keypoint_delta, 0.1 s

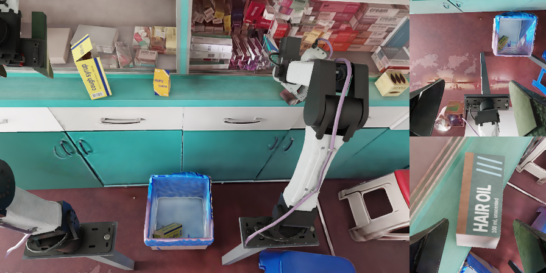R 398 646 622, 71 53 45, 56 -4 -83, 87. L -324 392 373, -1 88 48, 100 -1 3, 87. Camera 1611, 8 85 52, 100 -9 0

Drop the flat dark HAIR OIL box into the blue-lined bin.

R513501520515490499505497482 L500500500
